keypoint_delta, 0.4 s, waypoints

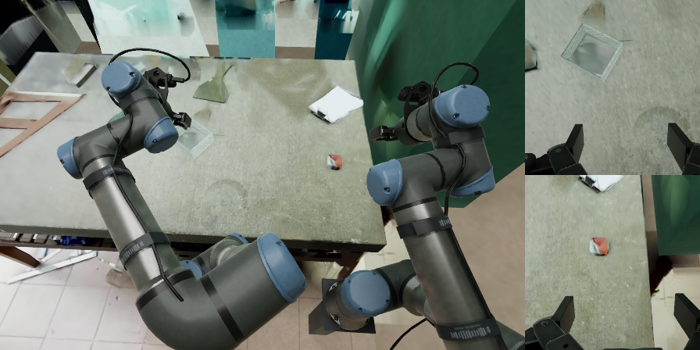R 354 630 514, 2 88 48, 100 1 -6, 87. L -282 669 610, 5 91 42, 99 2 -16, 76. Camera 1050, -1 84 54, 100 1 0

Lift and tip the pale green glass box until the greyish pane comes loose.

L458593639481515444523513473
